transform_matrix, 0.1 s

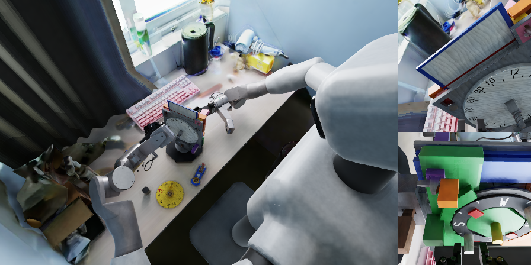R 471 -36 106, 22 98 2, 0 -3 100, 21. L 458 70 194, 35 -87 -35, -82 -10 -57, 13. Camera 91 256 798, 37 -36 -85, -69 -72 0
right matrix: -0.976 0.004 0.216 0.471 0.216 -0.026 0.976 -0.036 0.010 1.000 0.025 0.106; gripper: 0.021
left matrix: -0.456 -0.818 0.351 0.458 -0.485 -0.103 -0.868 0.070 0.746 -0.566 -0.350 0.194; gripper: 0.013

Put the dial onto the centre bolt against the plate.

right matrix: -0.977 0.005 0.214 0.470 0.214 -0.026 0.977 -0.040 0.011 1.000 0.024 0.106
left matrix: -0.454 -0.819 0.351 0.458 -0.484 -0.104 -0.869 0.070 0.748 -0.565 -0.349 0.194
